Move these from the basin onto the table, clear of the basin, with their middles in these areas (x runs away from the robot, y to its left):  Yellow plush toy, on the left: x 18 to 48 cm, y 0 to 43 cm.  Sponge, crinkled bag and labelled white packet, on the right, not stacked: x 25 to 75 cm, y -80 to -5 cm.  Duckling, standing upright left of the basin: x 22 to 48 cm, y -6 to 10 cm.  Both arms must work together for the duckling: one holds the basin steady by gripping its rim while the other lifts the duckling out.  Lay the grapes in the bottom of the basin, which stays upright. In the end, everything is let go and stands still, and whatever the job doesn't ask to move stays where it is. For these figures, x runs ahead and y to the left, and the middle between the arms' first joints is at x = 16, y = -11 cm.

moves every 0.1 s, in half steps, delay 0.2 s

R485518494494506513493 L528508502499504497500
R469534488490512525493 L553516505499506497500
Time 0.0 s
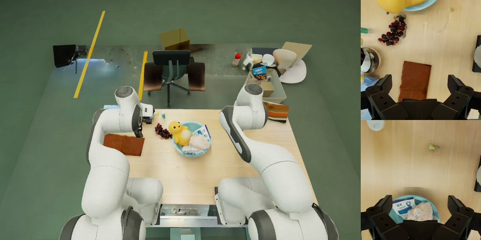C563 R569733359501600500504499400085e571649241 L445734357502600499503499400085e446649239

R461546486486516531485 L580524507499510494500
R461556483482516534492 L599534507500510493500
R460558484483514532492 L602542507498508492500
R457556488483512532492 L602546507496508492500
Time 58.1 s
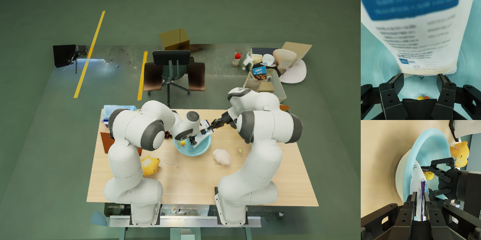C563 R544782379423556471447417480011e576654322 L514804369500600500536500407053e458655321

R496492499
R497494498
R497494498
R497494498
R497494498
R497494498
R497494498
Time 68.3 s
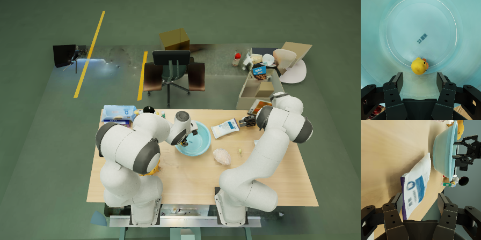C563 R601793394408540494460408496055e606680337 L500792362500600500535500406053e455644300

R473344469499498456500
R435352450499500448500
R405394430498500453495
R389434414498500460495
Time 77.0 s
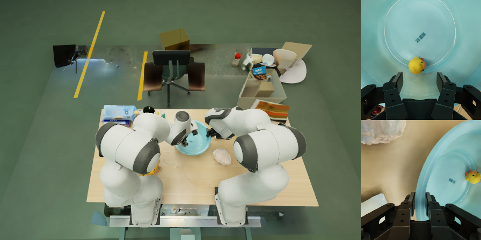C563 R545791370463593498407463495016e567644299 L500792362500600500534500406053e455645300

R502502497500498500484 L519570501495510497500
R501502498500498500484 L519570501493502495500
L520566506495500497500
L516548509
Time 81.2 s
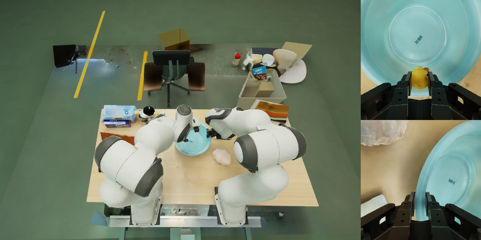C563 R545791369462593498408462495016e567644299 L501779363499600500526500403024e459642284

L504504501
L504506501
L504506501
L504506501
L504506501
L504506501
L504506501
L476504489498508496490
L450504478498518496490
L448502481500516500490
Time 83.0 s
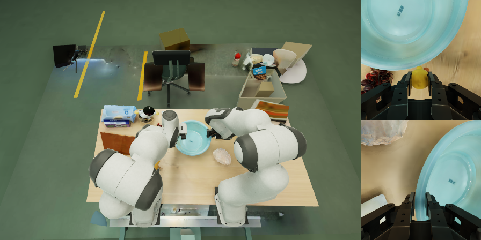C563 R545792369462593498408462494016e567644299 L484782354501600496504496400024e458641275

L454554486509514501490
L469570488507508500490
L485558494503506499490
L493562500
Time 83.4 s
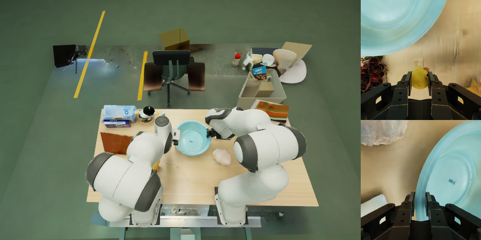C563 R545792369462593498407462494016e567644299 L475787351500600499493499400024e457641274

L500558507
L502556511
L506554509
L510540510
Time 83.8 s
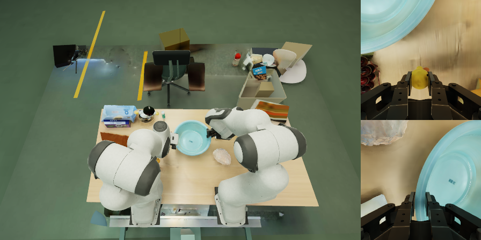C563 R545792369462593498407462494016e567644299 L472795349499600499490499400024e456642284

L513532509
L515526513
L513522516
L512522518502496497490
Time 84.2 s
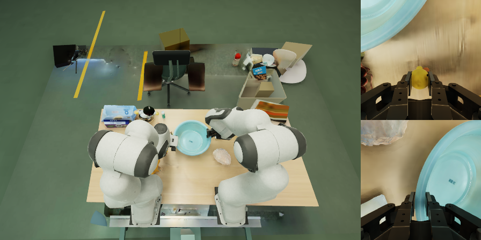C563 R545792369462593498407462495016e567644299 L472801348499600499489499401024e453643295

L510524517502496497490
L511526515502496497490
L515522513
L518518512
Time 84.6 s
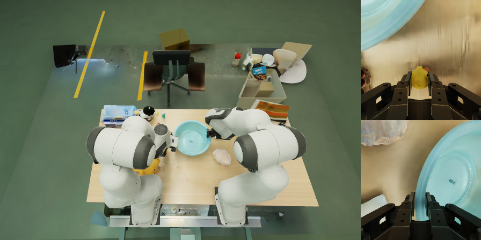C563 R545792369463593498407462495016e567644299 L471804349498600500489499401024e450644300

L517512514
L517508514
L515508513
L515508513
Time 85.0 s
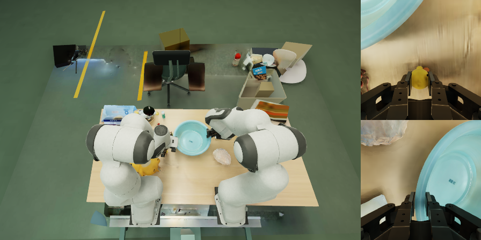C563 R545792369463593498407462495016e567644299 L471805349498600500490499401024e449645303

L515508513
L515508513
L515508513
L515508513
L515508513
L515508513
L515508513
L515508513
R500500500500500500529 L515508513501498496532
R500500500500500500529 L515508513501498496532
R500500500500500500529 L515508513501498496532
R497498501500500500521 L515508513501498496522
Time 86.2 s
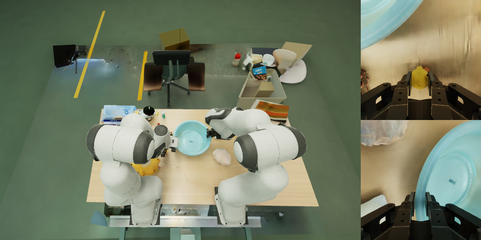C563 R545792369463593498407463495020e567644299 L471805349498600500490499401028e449645303

R498492503502502501508 L514506512499498497510
R497486505 L509504508
R498486506 L504502505
R497486505
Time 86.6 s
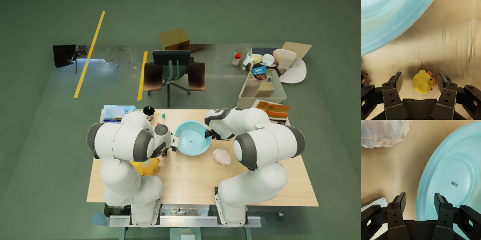C563 R545793369464593497407463495045e567644300 L473806350500600499491499400055e449646305

R498488503 L497498501
R497488501 L496496499
R498490499 L497496498
R499490497 L497496498
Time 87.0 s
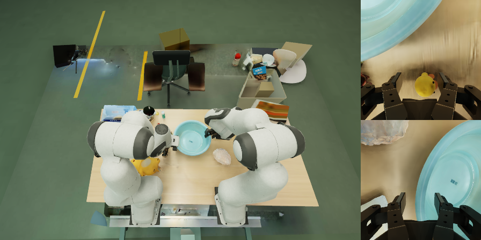C563 R545793370464593497407463495045e567644300 L473807351500600499491499400055e449646307

R498492496 L497496498
R499496494 L497496498
R498498492 L497496498
R500500490 L497496498
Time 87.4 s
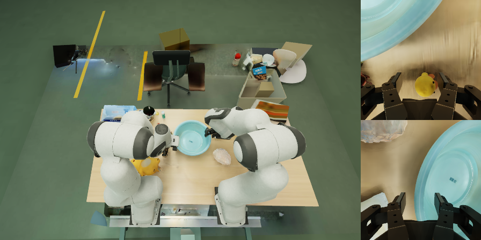C563 R545792370463593498407463495045e567644299 L474807351500600499491499400055e449646307

R510478492 L497470498
R521456495 L496444499
R537424499 L491412499502508501500e564464333
R556400500 L481388496504518505500e569464286
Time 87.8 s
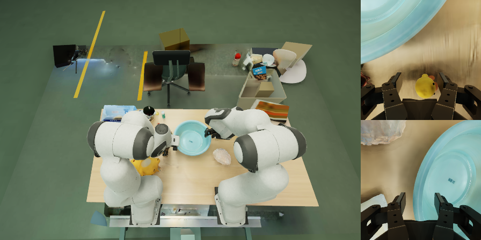C563 R544791370463593498407462495045e567643297 L475806351502600498492499400055e450646305

R570386500 L474372499507532507509e561472270
R579382498 L478364504510546507509e542484272
R580394497 L481386528511548505515
R577408497 L482414548507544500507
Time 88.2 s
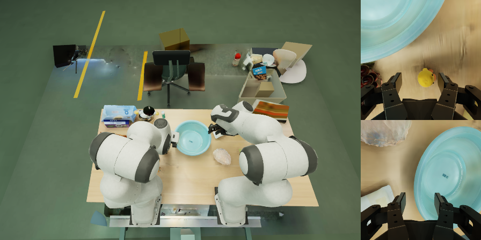C563 R550777371461592498408461495045e570641285 L474795352502600496484496401060e455642289

R566428499 L484446552502538497506
R558440504 L488472567498536496506
R553448507 L486488580495536497506
R552454509496498495500 L487496590495534497505
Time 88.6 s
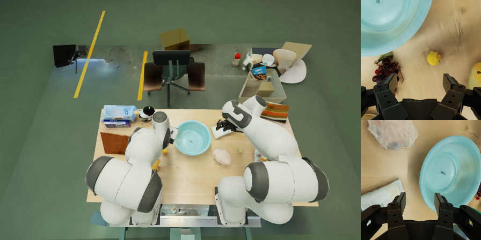C563 R559763370461592499408461495045e571641271 L471781358498600502464501407071e458641272

R542468509496498495500 L492512594492536494506
R533482508496498495500 L495524589492536494506
R526494508497498493500 L498530577490534493507
R522498507497498493500 L502530564492528494500
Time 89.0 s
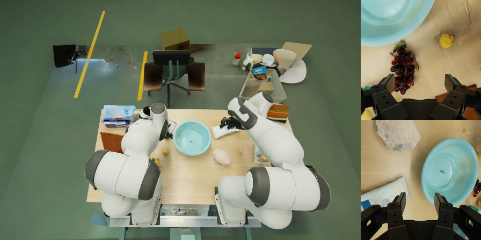C563 R564756370460592499408460495045e570641267 L468778370497600503450501414080e456641279

R522500507497498493500 L503534548493522493500
R520500506497498493500 L504536537495516494500
R517500507 L504536527496512495500
R513500506 L503532524498510496500
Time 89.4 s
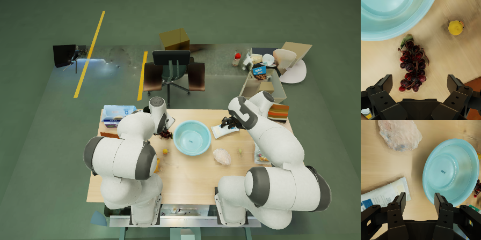C563 R565756370462592499408462495045e570641267 L467781378498600501440500420084e452642291

R508502506 L502530521499508497500
R504504505 L502528521499508497500
R501506503 L502528521499506497500
R501508503 L504528522499504497500
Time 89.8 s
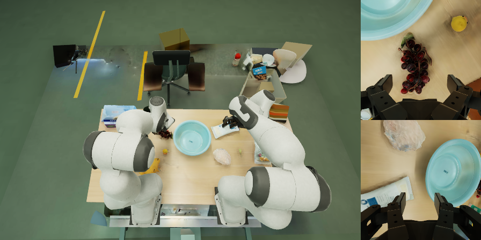C563 R567755370463593498407463494045e570641267 L467785380498600500437499422084e450643296

R501506503 L504522519
R499506504 L506518516
R499502504 L505514513
R499502502 L505512513
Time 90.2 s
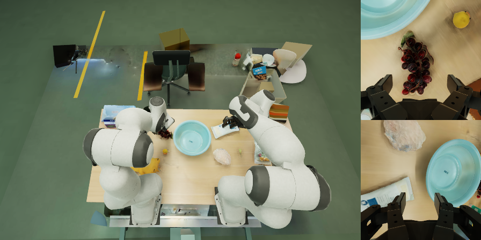C563 R567756370463593498407463495045e571641268 L466787381498600500436499423084e449644299

L504510512
L504510512
L505510511
L504510508
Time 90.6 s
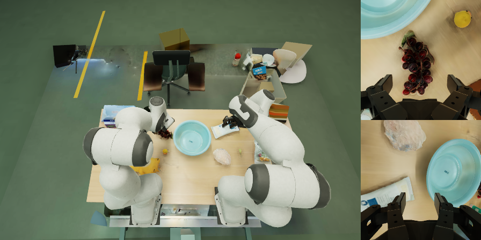C563 R567756371463593497407463495045e571641269 L466787382499600500436499424084e448644300

L505506503
L504502501
L506498499
L503496499
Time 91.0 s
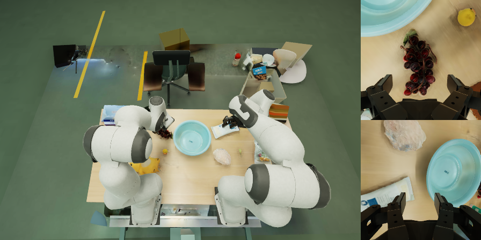C563 R567756371463593497407463495045e571641269 L466789383500600500436500423084e448645303

L501494498
L498496499
L497496498
L497496498
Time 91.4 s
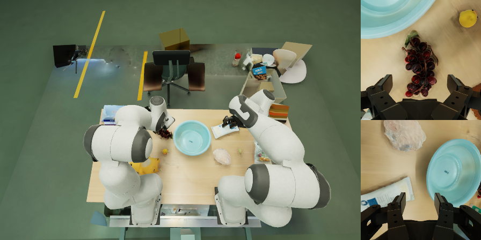C563 R567756371463593497407463495045e571641269 L467789383500600500436500424084e448645303

L497496498
L497496498
L497496498
L499522497
L502550497500498500500
L506572495
L510590492
L511598491496498495500
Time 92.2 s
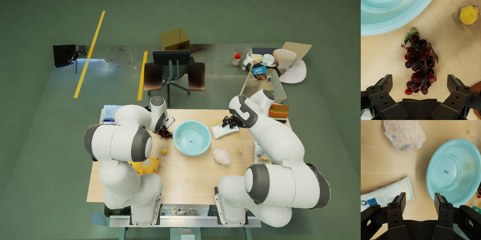C563 R567756371463593497407463495045e571641269 L466790384498600501436499423084e447646305

L510596492496498495500
L508570498
L509544504
L508522510499500497460
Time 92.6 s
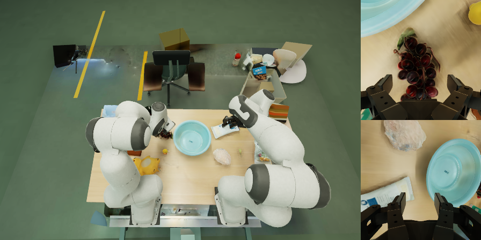C563 R567756371463593497407463495045e571641269 L467802382498600501436499423084e445650314

L507510512499500497460
L506506509501500498460
L505506506499500497460
L505508503498500499460
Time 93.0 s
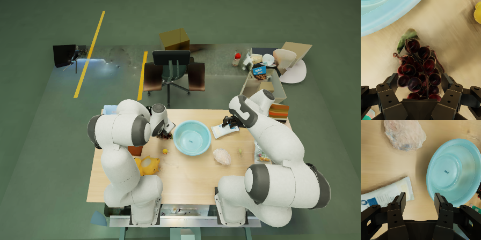C563 R567756371463593497407463495045e571641269 L467805382499600500436500423060e444652318

L504510501498500499460
L504510501498500499460
L504510501
L504508501
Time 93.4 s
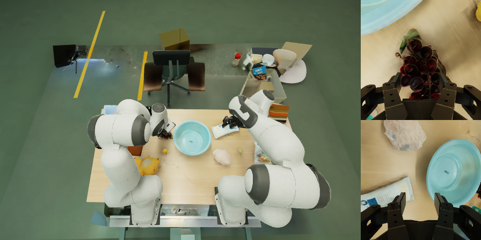C563 R567756371463593497407463495045e571641269 L467805383499600500436500423054e444652318

L503508499
L504508498
L491482496
L478454493
L474410492
L471368490
L471342490
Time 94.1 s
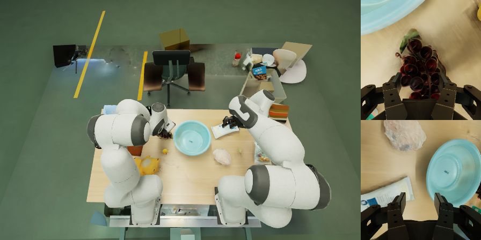C563 R567756370463593498407463494045e571641268 L467804383501600500437500422054e444651317

L471332485503504507490
L478372480504504508490
L482416473504504505490
L486456471
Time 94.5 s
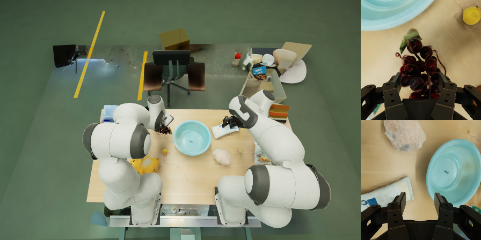C563 R567756370463593498407463494045e571641268 L466788385502600499438500422054e446646305

L487482467
L488490468
L489488470
L487484477
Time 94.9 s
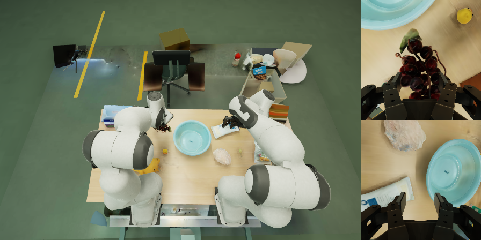C563 R567756370463593498407463494045e571641268 L465781385500600500437500422054e449643297

L487480487
L490478493
L496480499
L499488502
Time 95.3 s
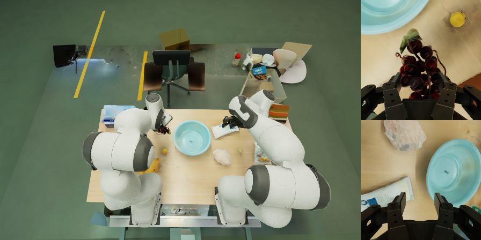C563 R567756370463593498407463494045e571641268 L464781382501600499437500423054e450643295

L501496503
L502504504
L503508502
L503508502
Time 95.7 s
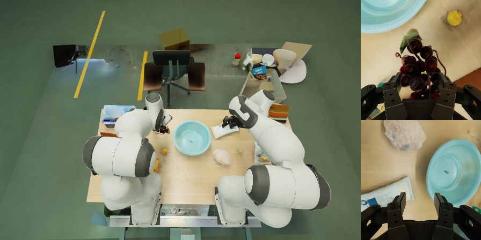C563 R567756370463593498407463494045e571641268 L463779382500600500436500423054e451642292

L502508504
L502506504
L502506504
L502506504
L502506504
L502506504
L504506505
L503504507
L502500508
L526496501
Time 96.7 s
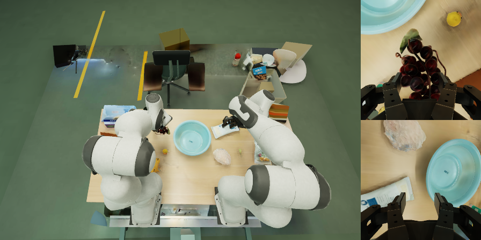C563 R567756371463593498407463495045e571641268 L464780381500600499436499423054e451642292

L551494493
L578492481
L597492472
L598490470
